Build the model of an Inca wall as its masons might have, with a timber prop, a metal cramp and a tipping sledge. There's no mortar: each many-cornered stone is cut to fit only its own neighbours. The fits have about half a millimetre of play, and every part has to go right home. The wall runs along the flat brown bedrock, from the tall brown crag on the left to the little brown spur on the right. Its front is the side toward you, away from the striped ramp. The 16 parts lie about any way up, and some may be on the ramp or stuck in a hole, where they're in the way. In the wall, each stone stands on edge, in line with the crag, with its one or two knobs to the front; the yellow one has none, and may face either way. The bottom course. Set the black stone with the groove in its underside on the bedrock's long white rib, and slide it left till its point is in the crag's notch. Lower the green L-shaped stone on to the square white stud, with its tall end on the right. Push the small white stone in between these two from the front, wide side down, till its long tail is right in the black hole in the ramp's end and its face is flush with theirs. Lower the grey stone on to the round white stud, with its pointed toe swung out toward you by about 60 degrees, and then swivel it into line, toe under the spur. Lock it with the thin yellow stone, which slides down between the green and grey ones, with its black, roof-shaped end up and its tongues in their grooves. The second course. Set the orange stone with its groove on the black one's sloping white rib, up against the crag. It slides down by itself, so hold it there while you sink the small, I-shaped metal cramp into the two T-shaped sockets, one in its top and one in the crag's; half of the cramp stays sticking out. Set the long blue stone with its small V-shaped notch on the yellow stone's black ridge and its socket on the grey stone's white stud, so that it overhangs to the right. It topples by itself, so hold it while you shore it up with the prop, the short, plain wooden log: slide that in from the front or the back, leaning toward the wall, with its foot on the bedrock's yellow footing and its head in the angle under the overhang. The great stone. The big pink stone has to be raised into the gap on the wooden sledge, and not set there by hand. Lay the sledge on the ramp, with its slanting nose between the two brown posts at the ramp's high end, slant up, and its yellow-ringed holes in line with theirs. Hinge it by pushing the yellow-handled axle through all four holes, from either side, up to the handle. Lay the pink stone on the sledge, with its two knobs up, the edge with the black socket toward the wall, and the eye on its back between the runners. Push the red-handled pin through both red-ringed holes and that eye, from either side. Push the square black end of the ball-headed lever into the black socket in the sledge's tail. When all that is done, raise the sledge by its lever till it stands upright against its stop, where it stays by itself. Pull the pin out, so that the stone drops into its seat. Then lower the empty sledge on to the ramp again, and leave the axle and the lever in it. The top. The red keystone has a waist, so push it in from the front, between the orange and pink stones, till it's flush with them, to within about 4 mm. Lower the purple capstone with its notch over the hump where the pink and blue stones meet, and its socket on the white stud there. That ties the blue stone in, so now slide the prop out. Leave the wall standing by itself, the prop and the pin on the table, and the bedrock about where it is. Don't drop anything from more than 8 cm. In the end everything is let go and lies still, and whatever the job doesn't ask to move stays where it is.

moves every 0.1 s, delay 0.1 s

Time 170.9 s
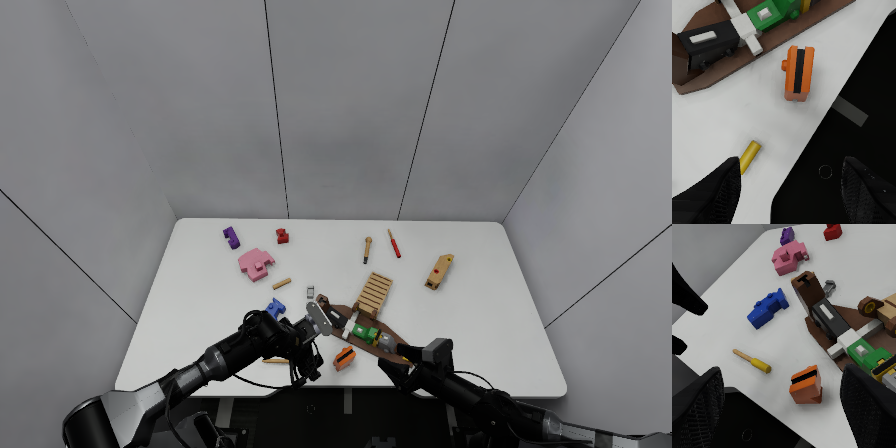C550 R535694317428537559570542558063 L491701320531594515551497414055

R522485495508497492500 L518527508493503514500
R526492490507496488500 L518530507493503515500
R525498487506495486500 L517530506493503515500
R527499488506498485500 L516532505494503514500
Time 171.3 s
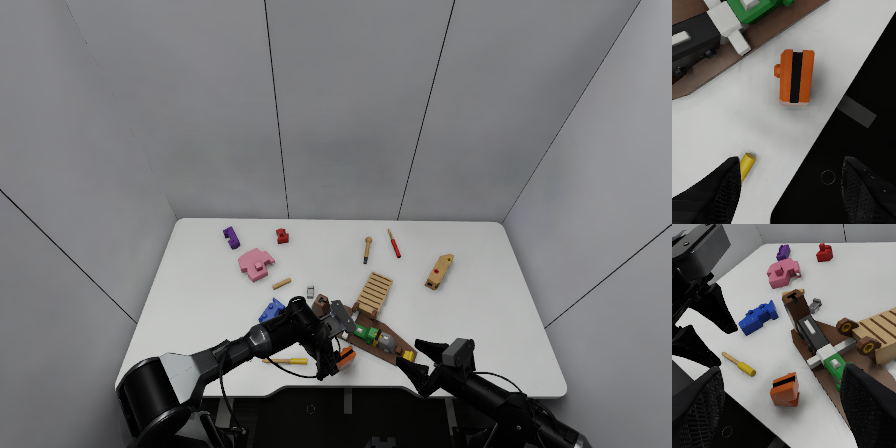C550 R544689316430536561571531563063 L499710323517598507548498413055

R527498490507500486500 L514531503495503513500
R526498493507502487500 L511529502495503512500
R520498495506501490500 L507521501496502510500
R517499496504502492500 L503511500498501507500
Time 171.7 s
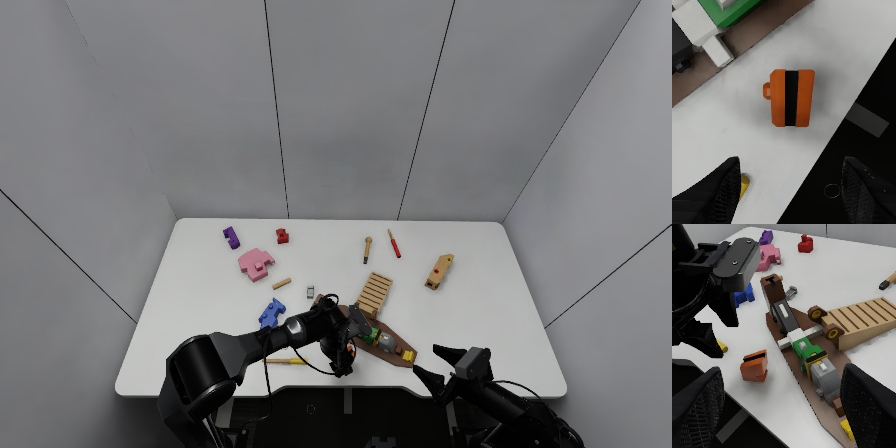C550 R553689313436541565575516564063 L504720325505600501546498411055

R516498496504502493500 L500504499499501504500
R515498496503502493500 L498501499500500503500
R513498497503502494500 L498501499
R511498497502502496500 L498501499
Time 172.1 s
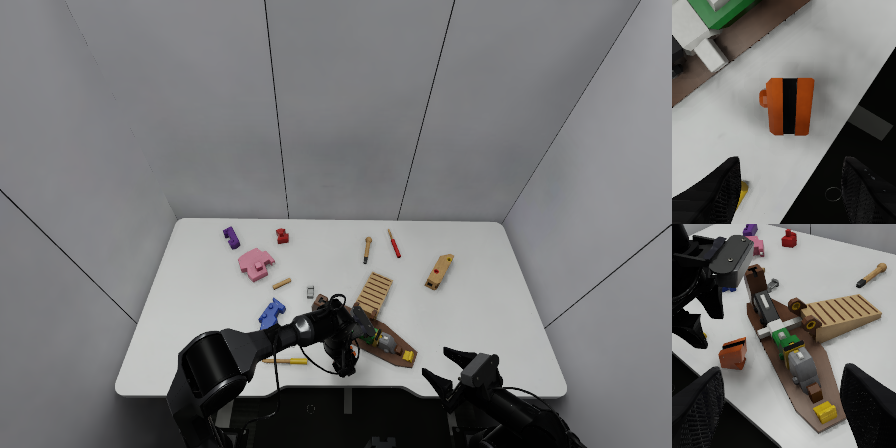C550 R558690312441544568578507563063 L505722325503600500545499411055

R510498498501502497500 L498501499
R510498498501502497500 L498501499
R510497498501502497500
R507497498501501497500
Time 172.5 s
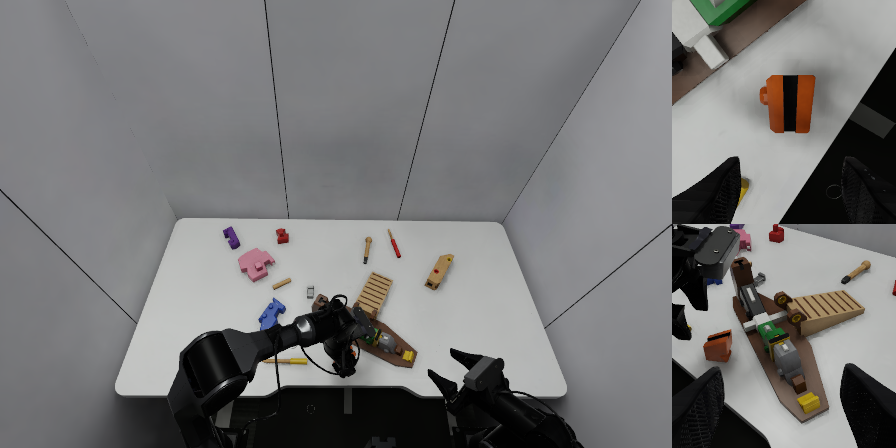C550 R561690311445545570579502561063 L504722325501600500545500411055

R504496498
R502496498
R501495499
R500495499
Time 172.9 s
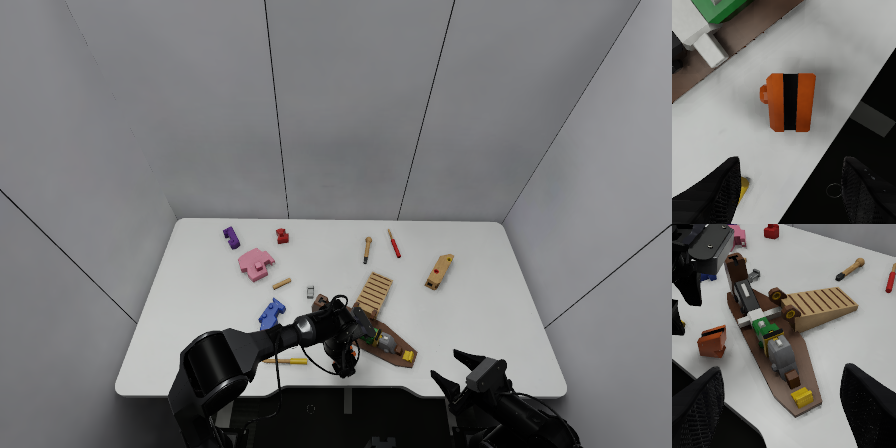C550 R562691311447546571580500560063 L504722325501600500545500411055

R500495499
R500497499
hold
hold
